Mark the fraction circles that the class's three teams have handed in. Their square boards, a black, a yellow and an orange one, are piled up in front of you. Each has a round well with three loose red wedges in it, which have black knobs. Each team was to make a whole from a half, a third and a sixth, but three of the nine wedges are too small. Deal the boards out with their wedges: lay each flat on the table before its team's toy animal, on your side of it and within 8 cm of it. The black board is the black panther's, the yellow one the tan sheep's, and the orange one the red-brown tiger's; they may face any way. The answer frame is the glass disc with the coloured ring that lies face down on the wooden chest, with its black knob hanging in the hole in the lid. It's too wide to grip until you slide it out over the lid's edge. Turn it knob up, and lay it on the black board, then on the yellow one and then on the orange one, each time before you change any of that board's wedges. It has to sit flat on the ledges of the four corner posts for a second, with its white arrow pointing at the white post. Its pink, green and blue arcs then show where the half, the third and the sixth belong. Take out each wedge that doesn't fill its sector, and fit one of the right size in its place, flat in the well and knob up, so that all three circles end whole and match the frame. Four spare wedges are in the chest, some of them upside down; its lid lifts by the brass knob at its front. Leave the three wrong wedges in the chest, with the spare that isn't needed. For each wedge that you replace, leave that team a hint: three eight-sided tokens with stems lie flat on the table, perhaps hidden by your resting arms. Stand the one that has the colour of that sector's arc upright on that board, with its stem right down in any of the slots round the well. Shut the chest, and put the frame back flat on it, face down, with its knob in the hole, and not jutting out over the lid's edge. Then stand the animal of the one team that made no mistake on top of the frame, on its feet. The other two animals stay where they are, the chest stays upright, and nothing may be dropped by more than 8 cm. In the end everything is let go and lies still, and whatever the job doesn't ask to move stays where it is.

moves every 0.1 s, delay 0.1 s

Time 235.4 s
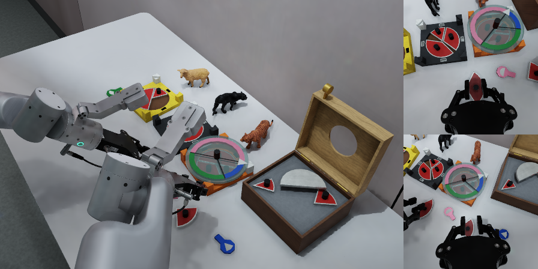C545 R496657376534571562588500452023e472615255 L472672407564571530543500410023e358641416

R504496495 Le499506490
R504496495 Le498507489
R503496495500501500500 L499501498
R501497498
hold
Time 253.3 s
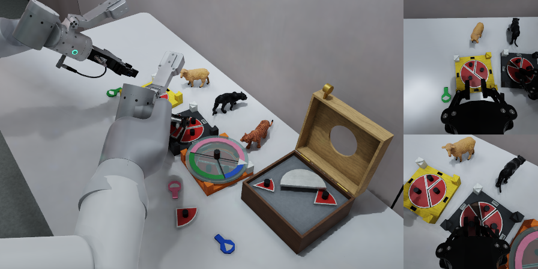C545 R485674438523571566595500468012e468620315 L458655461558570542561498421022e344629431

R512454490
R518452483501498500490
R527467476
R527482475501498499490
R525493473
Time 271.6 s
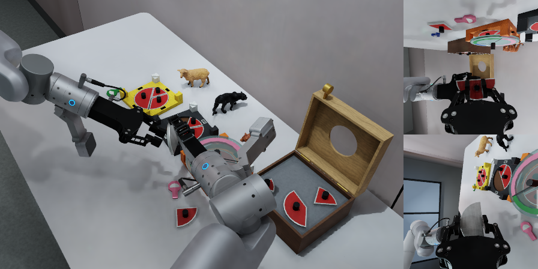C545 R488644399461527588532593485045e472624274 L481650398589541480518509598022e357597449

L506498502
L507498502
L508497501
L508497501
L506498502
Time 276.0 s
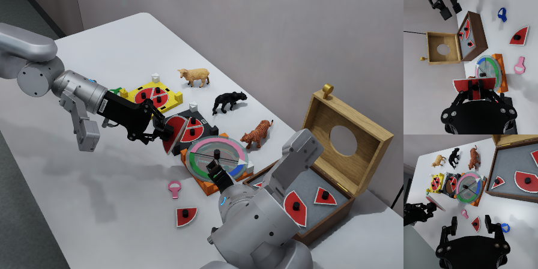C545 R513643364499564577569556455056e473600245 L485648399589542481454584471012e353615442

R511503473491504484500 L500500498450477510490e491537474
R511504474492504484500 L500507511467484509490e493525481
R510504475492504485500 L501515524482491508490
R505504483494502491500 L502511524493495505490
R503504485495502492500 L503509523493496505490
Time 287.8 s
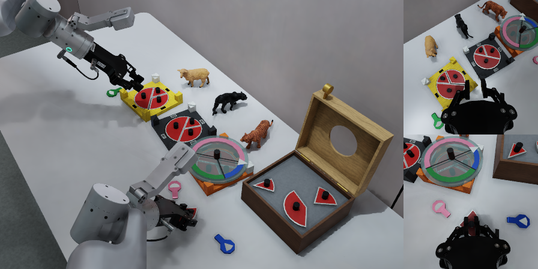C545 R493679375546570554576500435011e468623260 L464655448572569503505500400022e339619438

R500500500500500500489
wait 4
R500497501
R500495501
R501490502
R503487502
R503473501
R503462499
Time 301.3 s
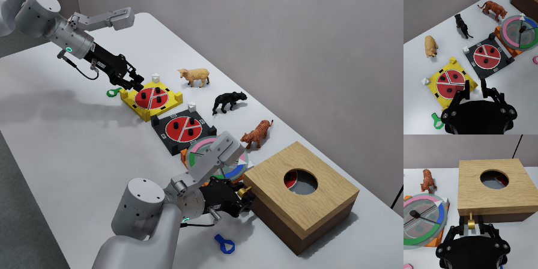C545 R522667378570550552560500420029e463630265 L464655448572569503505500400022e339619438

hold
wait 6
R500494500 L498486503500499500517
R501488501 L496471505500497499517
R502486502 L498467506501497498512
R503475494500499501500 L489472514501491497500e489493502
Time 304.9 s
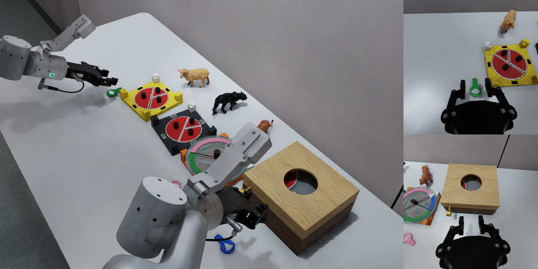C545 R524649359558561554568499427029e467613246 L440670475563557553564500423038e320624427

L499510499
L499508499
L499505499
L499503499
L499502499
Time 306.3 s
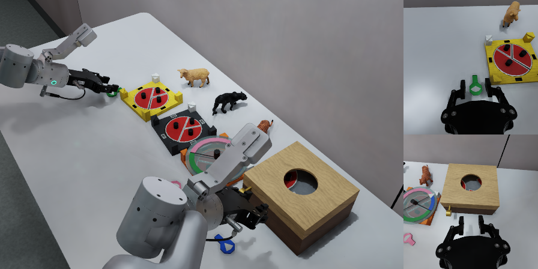C545 R524649359558561554568499427029e467613246 L440676475563557552564500423038e321626426

L500507499
L501505500
L501507500
L501507500
L501506500
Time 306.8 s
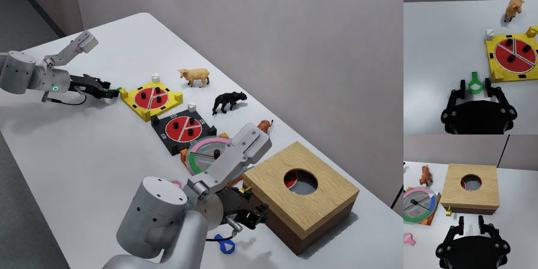C545 R524649359558561554568499427029e467613246 L440680475563558552564500423038e321627425

L501503500
hold
hold
hold
L500500500500500499461
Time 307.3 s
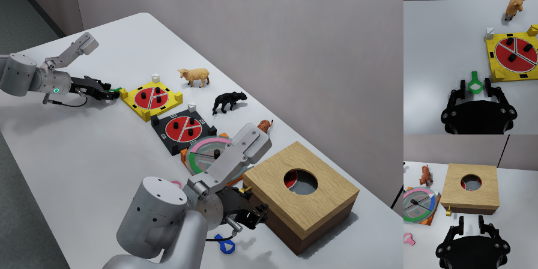C545 R524649359558561554568499427029e467613246 L440681475563557552564500423038e322627425

L500500500500500499461
L499500500500499500473
L499500500500500500474
L500500500500500500474
L500500500500500500474
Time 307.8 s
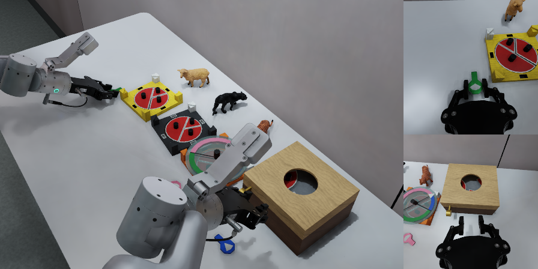C545 R524649359558561554568499427029e467613246 L440681475563557553564500423027e322627425

hold
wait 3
L500497500
L501495501
L502490501
L502486502
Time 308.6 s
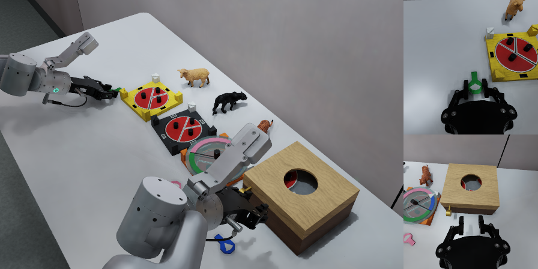C545 R524649359558561554568499427029e467613246 L440681475562558552564500423027e322627425

L506476496499502501490
L509469489497504503490
L518468483495507505490
L523475480494510507490
L527479478494510507490
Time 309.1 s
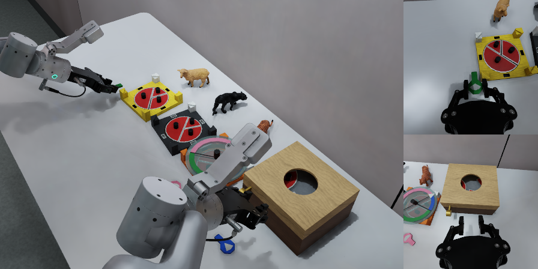C545 R524649359558561554568499427029e467613246 L443672469560567543559500419027e324625428

L526483479494509507490
L519488487496506504490
L516489490497505503490
L514493488496505504490
L515492488496505503490e519491512
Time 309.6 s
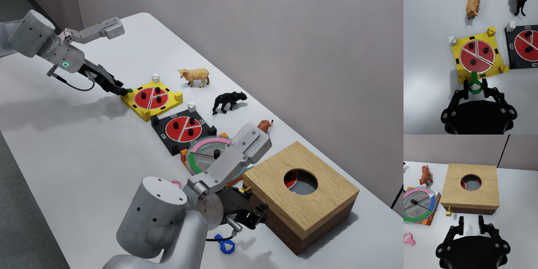C545 R524649359558561554568499427029e467613246 L451668460556578529547498412027e336626432

L512493492497504503490e513487514
L506494500513520507490
L503495502526538511490
L498497504531544513490e498441534
L499494506533545513490e502440529
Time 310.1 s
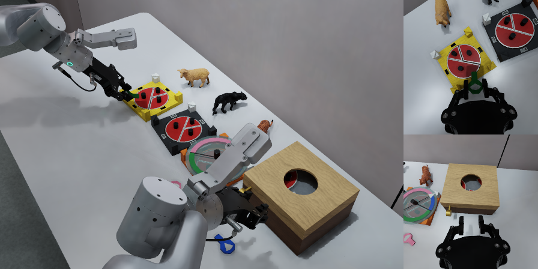C545 R524649359558561554568499427029e467613246 L455668455555580522511520403027e340615440

L498493507533545514490
L500492505532545513490
L501493504531545513490
L500495503531544513490
L501495503531544512490
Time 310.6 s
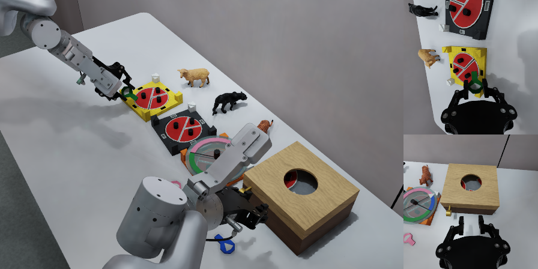C545 R524649359558561554568499427029e467613246 L455667456555581523434558453027e342594449

L500496503531544513490
L499497503531543513490
L500496503530543513490
L500497502530543513490
L501497503531543513490
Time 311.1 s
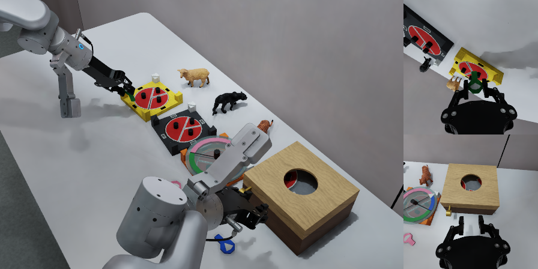C545 R524649359558561554568499427029e467613246 L454667456555580523421540547027e344587451

L501502501518525507490e502500500
L501504501505507502490e501505500
L500508500
L500508500
L500507500
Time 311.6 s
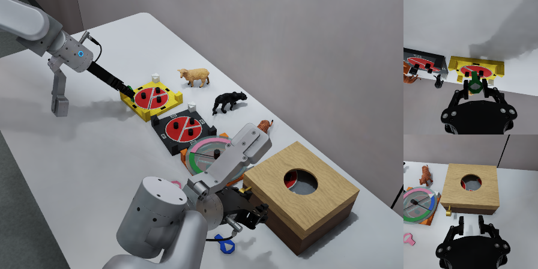C545 R524649359558561554568499427029e467613246 L455669457555580524437520575027e345586451

L499508500
L499506500
L500503500
hold
hold
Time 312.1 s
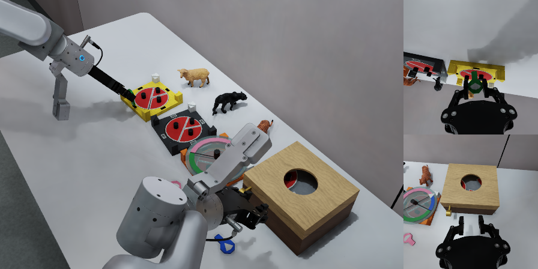C545 R524649359558561554568499427029e467613246 L455671457555580524437520575027e346587451

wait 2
L500501501
L500501501501501501490
L500502501
L500503500
L500503501
L499504500
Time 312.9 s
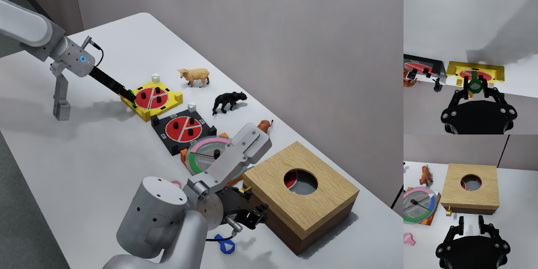C545 R524649359558561554568499427029e467613246 L455672457554580524438519576027e346587451

L500504500
L500504500
L500503500
L499504500
L500500500
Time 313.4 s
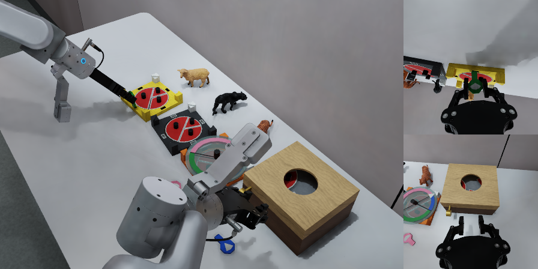C545 R524649359558561554568499427029e467613246 L455673457555580524438519576027e347588451

L500500500
hold
hold
hold
L501501501
L501502502
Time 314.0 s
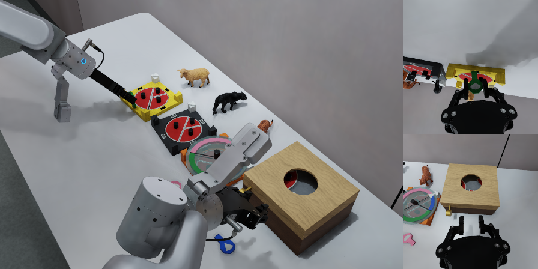C545 R524649359558561554568499427029e467613246 L455673457554580524438519576027e347588451

L501502502
L501502502
L499502502
L497503502502500501490
L497504501506500504490
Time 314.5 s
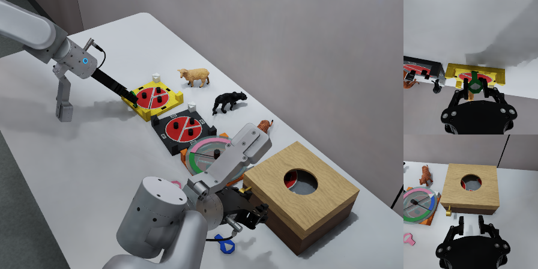C545 R524649359558561554568499427029e467613246 L456674458554580525438519576027e348588451

L498505498508500507490
L503504493509501508490
L505503492511501509490
L504503493507501505490
L503503494
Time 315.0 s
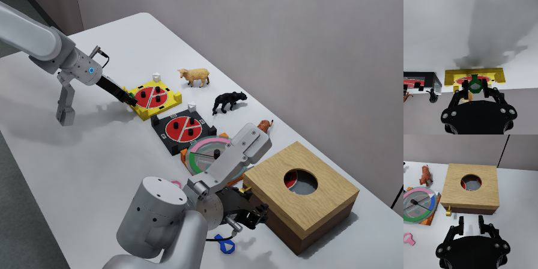C545 R524649359558561554568499427029e467613246 L455675458544581538436499577027e355589451

L499504498
L499504498
L499504498
L498504498
L498504498
L498504498
L498504498
L498504498
L498504498
L498504498499500501514
L498504498499500501512
L498504498499500501510
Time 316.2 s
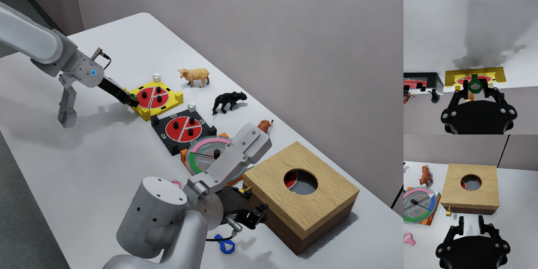C545 R524649359558561554568499427029e467613246 L456676457544581538436498577031e357589450

hold
hold
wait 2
R496508500499493500509 L501492501
R492516499498486501509 L502485501
R493524495497484502507 L501470502500500498500
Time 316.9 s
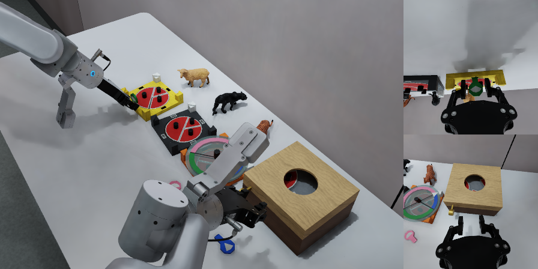C545 R522650359554561558574499432034e467612245 L455675457543582537436498577037e356589450

R493524495496484502500 L498462500499500497500
R497515496497491501500 L499473501
R498512497498491501500 L496474503496499495500
R494514500498487501500 L490470502492498493500
R498514497498491501500 L491471505494498493500
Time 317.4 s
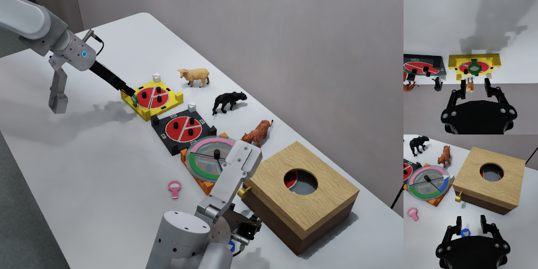C545 R518659359537565566588498452038e466607241 L453663456547582533436506577037e349585451

R497514498498490501500 L490477504493498492500
R495516498498486501500 L488480502491498491500
R498513497498491501500 L490485505494498494500
R498512497498492501500 L491488504494498494500
R495512499498490501500 L491489502493498493500
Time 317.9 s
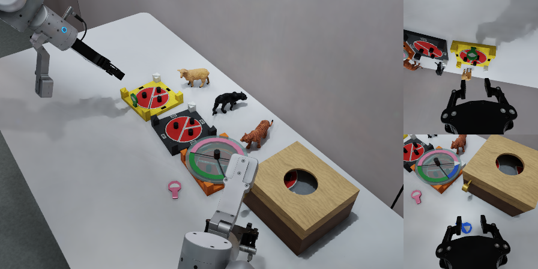C545 R516665358523568570595499470038e467605241 L449654457556579524436523573037e335582450

R496513499498490501500 L489490504493498494500
R498507501499494500500 L493494503496499496500
R499506501500496500500 L497497502494492497500
R497506501500494501500 L500498500490487497500
R497508500499494501500 L500499499489486496500
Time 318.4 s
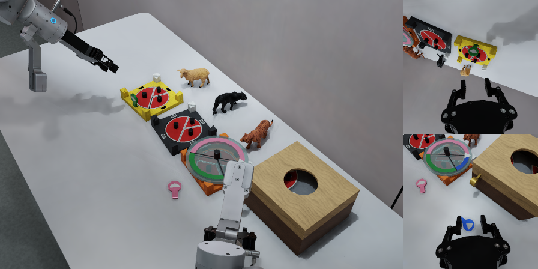C545 R514670357513569571599499483038e469605242 L446651458561577519432538563037e328582448

R498507501499494501500 L500499500490486496500
R497508501499494501500 L499500500489486497500
R498506501499496500500 L500499500491489497500
R499503501 L500499501483478495500
L499500501472465492500
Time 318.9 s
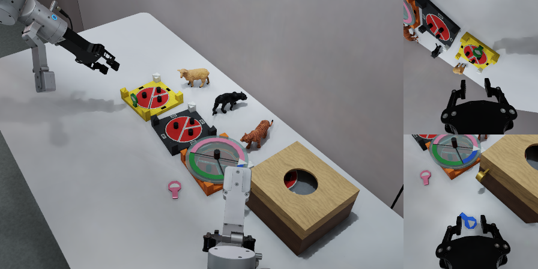C545 R513673357506571570600500492038e470605244 L446651458561577519422554533037e328582448

L499500500469461491500
L499500500469461491500
L499500499469461490500
L500500499469461490500
L499501499469461491500
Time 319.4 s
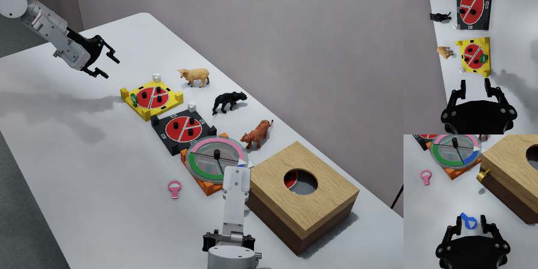C545 R513673357506571570600500492038e470606244 L446650458561577518441560446037e327584447

L499501499469461491500e499513498
L499501499483478495500e499511499
L498504498495495500500
L499502498
hold
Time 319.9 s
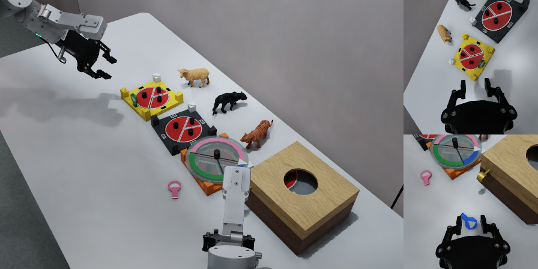C545 R513673357505571570600500492038e470606244 L446651458561577518476540411037e327587447

hold
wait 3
R500506500
R500511500
R499513500500499501500
R500511499
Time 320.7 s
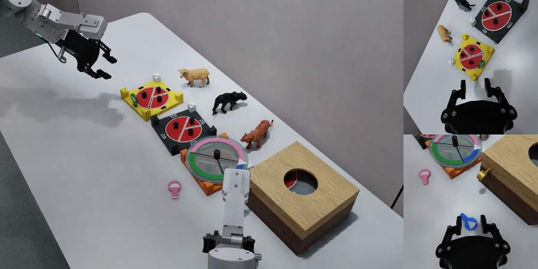C545 R513675358505571571600500493038e470607245 L446651458561577518476540411037e327587447

R500508499
R500507499
R499508500
R499509499
R499508499
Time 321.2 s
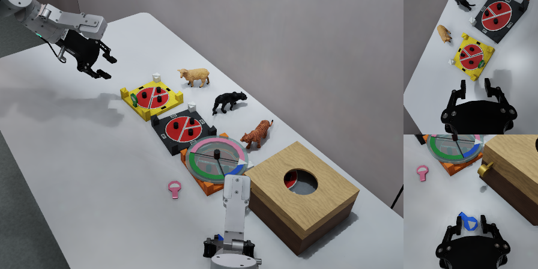C545 R513679358504571571600500494038e470608246 L446651458561577518476540411037e327587447

R500505499
R501503499
R501502499
hold
R499501500500500500461
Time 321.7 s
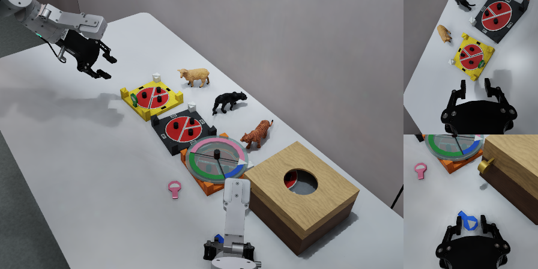C545 R513680357504571571600500494038e470609246 L446651458561577518476540411037e327587447

R499501500500500500461
R499500500500500500473
R500500500500500500474
R500500500500500500474
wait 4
R500498500
R501495500
R501491501
R503486501
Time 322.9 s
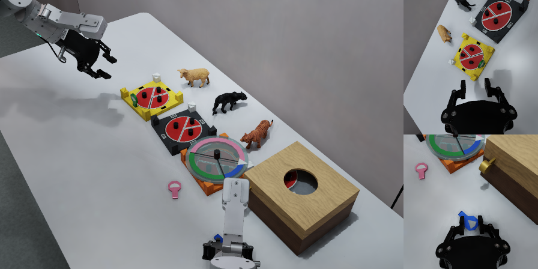C545 R513680358504571570600500494027e470609246 L446651458561577518476540411037e327587447

R493482511501503499490
R483481520501506499490
R482487517
R482494519501503501490
R482498524500506500490
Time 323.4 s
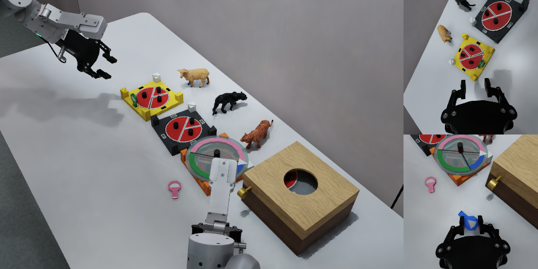C545 R508674363509571570599500487027e470609247 L446651458561577518476540411037e327587447

R474497530501505501490
R474497529501505501490
R475498529500506500490
R474498529501506500490
R474497529501506500490e489530523
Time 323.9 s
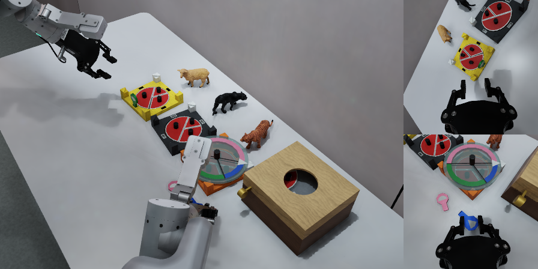C545 R497674376518571568597499476027e468619254 L446651458561577518476540411037e327587447

R475498529501506501490e487531526
R475498530502506501490
R476499528501507501490
R474499529500507501490
R475498529501506501490
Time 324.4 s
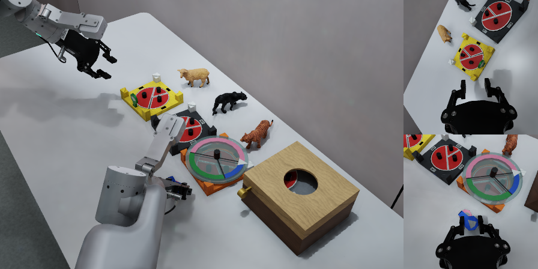C545 R486674390526571566593499464027e462633268 L446651458561577518476540411037e327587447

R476499528501506501490
R476502527500506501490
R474502528500506501490
R475503527500506501490
R477503525500506500490e485507531
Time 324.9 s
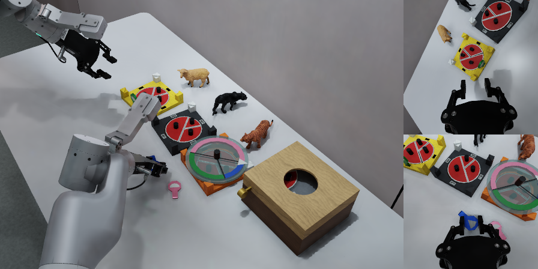C545 R474674404533570563588500453027e452642284 L446651458561577518476540411037e327587447

R481503522500505500490e489504526
R487502517500503500490
R491504512500503500490
R493506509
R493507508500502500490
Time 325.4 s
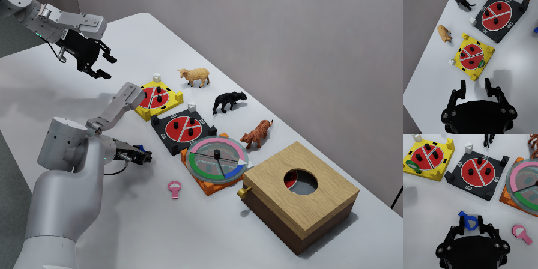C545 R466676413538570560585500447027e446645295 L446651458561577518476540411037e327587447

R495506507
R495505506e502498507
R497504504500501500490e504497505
R500504502
R501506500
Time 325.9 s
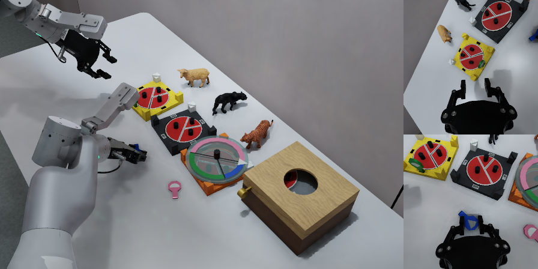C545 R464678416539570560583500445027e445645298 L446651458561577518476540411037e327587447

R501505500
R502505500
R502503500
R502502500e505497501
R502500500500500500514e506497501
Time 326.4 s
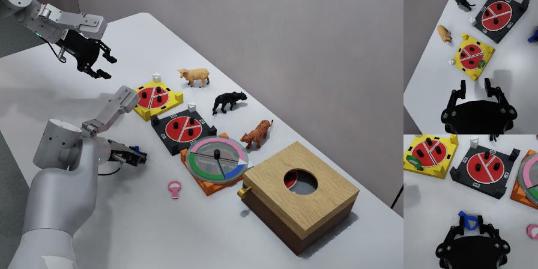C545 R463680416539570560583501445027e445644298 L446651458561577518476540411037e327587447

R503500499499501500513
R502500499500501500511
hold
hold
hold
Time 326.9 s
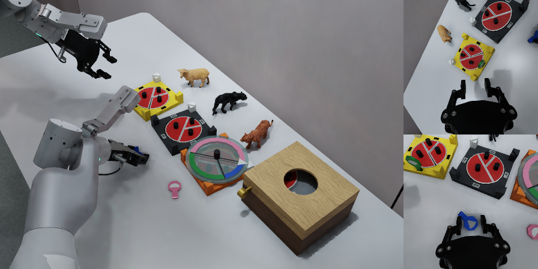C545 R464680416539570559583501444038e446644298 L446651458561577518476540411037e328588447

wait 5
R501492501 L504505490503505505500
R501485502 L508511481505511511500
R508478493 L512511475504513512500
R514476483 L512509479504511510500
R517480480 L510507484503509507500
